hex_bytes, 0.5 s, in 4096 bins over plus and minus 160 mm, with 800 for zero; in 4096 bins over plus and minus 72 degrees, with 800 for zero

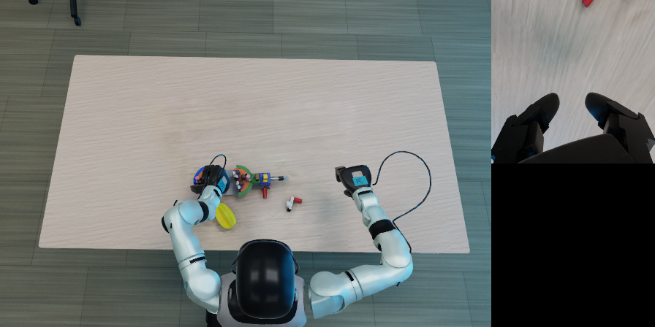R 328 1051 254, -1 100 1, -42 -2 91, 30, tips -11 63 126, -11 100 124, -47 42 56. L -126 1143 289, -64 73 24, 69 40 60, 89, tips 18 26 125, 20 132 131, 46 40 54. Camera 1200, 1 95 30, 100 -1 0

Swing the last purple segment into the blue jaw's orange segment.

800800800800800800A028008008008008008008008008007897F17B98007FF800006800800800800800800800800800
